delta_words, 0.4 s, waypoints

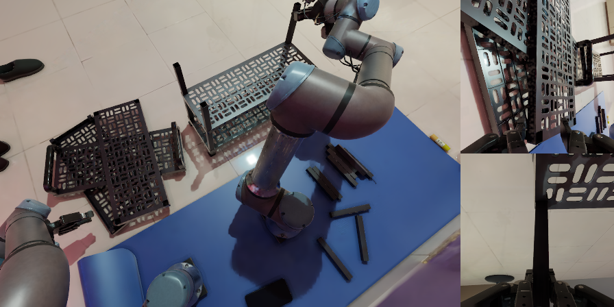R 266 645 888, -48 56 67, -84 -8 -53, 22. L -515 879 126, 68 59 44, 56 -80 22, 48. Camera 1003, 0 92 40, 100 0 0

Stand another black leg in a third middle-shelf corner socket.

R near 6 tipaway 3 tipright 1 close 21 L right 0 open 1
